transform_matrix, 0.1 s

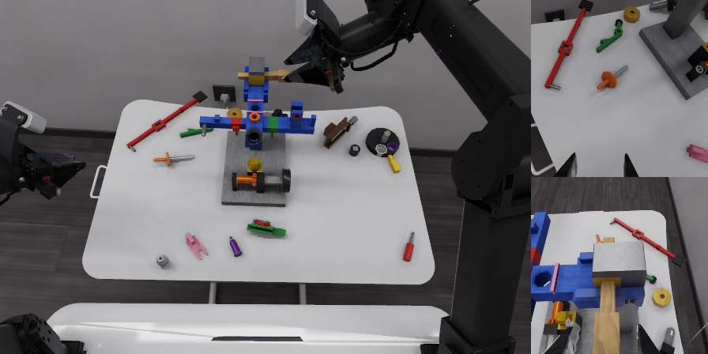R 456 -55 265, 1 83 -56, 100 -3 -2, 37. L 303 317 187, 60 -53 -60, -52 -83 21, 30. Camera 0 -1 700, 48 -2 -88, 1 -100 3
right matrix: 0.036 0.999 0.013 0.456 0.561 -0.031 0.827 -0.055 0.827 -0.023 -0.562 0.265; gripper: 0.037
left matrix: 0.612 -0.518 0.597 0.303 -0.187 -0.828 -0.528 0.317 0.768 0.212 -0.604 0.187; gripper: 0.030

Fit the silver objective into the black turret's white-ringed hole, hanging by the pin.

right matrix: 0.041 0.999 0.011 0.455 0.562 -0.032 0.826 -0.075 0.826 -0.027 -0.563 0.276; gripper: 0.038
left matrix: 0.613 -0.518 0.597 0.303 -0.187 -0.829 -0.527 0.317 0.768 0.211 -0.605 0.187; gripper: 0.031
